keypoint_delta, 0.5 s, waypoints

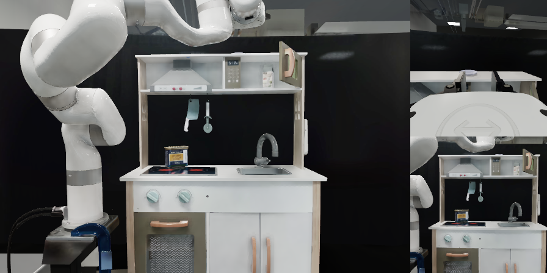R 136 -327 872, 16 -13 98, 99 -3 -17, 41. Camera 450, 0 4 100, 100 1 0

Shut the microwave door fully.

R624575451482467490475470503
